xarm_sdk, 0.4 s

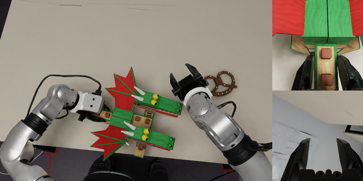R 362 -121 281, 78 29 -55, -53 77 -34, 40. L 267 84 94, -12 -69 -71, -98 18 0, 31. Camera 99 -30 919, 30 3 -95, 9 -100 0
right.set_servo_cartesian([362.3, -120.8, 280.9, -147.9, 49.5, -119.9])
right.set_gripper_position(413)
left.set_servo_cartesian([266.9, 84.1, 94.1, -179.6, -44.9, -100.7])
left.set_gripper_position(327)

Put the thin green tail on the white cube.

right.set_servo_cartesian([362.5, -121.0, 281.1, -147.8, 49.5, -119.9])
right.set_gripper_position(412)
left.set_servo_cartesian([265.2, 85.2, 85.4, -180.4, -44.8, -100.1])
left.set_gripper_position(0)
